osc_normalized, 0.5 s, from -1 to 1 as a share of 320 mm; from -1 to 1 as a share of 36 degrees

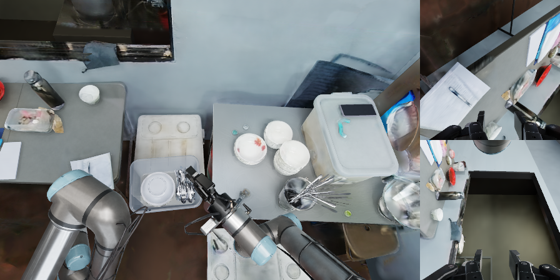R 436 -2 403, 76 65 0, 0 0 100, 39. L 465 498 29, 80 40 -44, 3 71 70, 42. Camera 173 8 1143, 45 -9 -89, -5 -100 8

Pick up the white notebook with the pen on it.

[0.000, 0.000, 0.000, 0.000, 0.000, 0.000, 0.11, 0.098, -0.094, -0.061, 0.291, -0.110, -0.230, 0.04]
